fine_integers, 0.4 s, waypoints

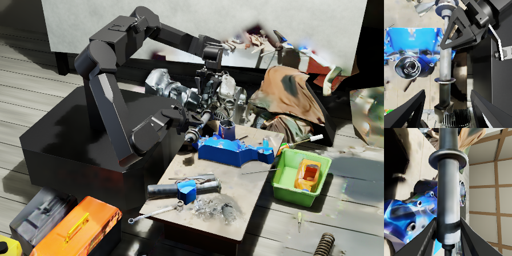R 346 12 122, 76 55 -35, 40 3 92, 30. L 344 102 229, 0 -42 -91, -100 0 0, 61. Camera 879 -1521 1215, -29 77 -56, 94 35 0
34607,1241,12172,12424,19217,14864,2975,34448,10236,22927,19779,-19812,4364,6066

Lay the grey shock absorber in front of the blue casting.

34787,1788,13636,12226,19009,15343,0,34494,10259,23035,19875,-19740,4420,6096
